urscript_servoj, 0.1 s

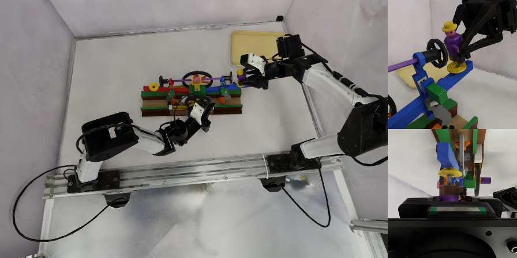R joints 13 80 58 -32 -44 -49, 304 -209 199, 25 77 -59, -96 26 -7, 39. L joints -74 123 53 73 -23 1, 217 -90 159, 64 -77 5, -77 -64 0, 0. Camera -145 5 885, 36 -2 -93, -9 -100 -2
servoj([0.2322, 1.3988, 1.0181, -0.5630, -0.7633, -0.8572]) # right
rq_move(149) # right
servoj([-1.2832, 2.1414, 0.9212, 1.2742, -0.3979, 0.0122]) # left
rq_move(255) # left

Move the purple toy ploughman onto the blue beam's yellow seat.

servoj([0.2061, 1.3929, 0.9782, -0.5101, -0.8121, -0.8728]) # right
rq_move(166) # right
